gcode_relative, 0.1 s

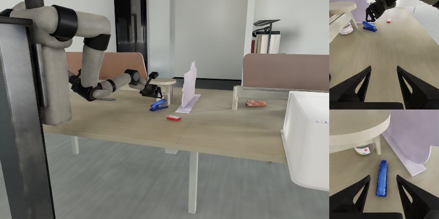R 595 -173 83, 78 -22 -58, -26 -96 1, 65. L 453 190 109, 9 -86 -51, -99 -10 -1, 65. Camera -676 -784 389, 88 39 -26, 40 -92 0

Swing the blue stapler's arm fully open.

T1 G91 G1 X5.0 Y0.9 Z-5.8 A0.1 B-0.2 C-0.4 S50.7
T2 G91 G1 X0.0 Y0.0 Z0.0 A0.0 B0.0 C0.0 S65.5
